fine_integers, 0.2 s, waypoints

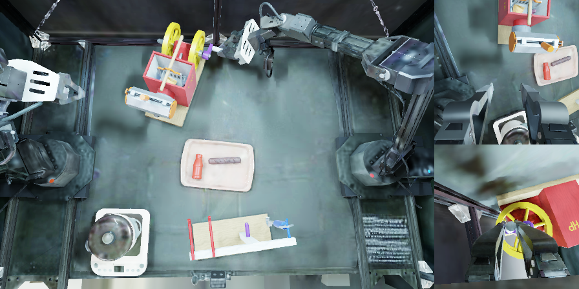R 356 -10 80, 3 72 -69, -93 28 25, 13. L 100 301 336, 12 -29 -95, -27 -93 25, 33. Camera -122 33 850, 22 -4 -97, -1 -100 4
35624,-988,8040,-13967,21083,8693,1274,9986,30105,33617,28360,-3632,2293,3335

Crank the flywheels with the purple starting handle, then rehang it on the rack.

33041,-862,5371,-14158,21299,8595,0,9981,30090,33627,28358,-3632,2295,3398
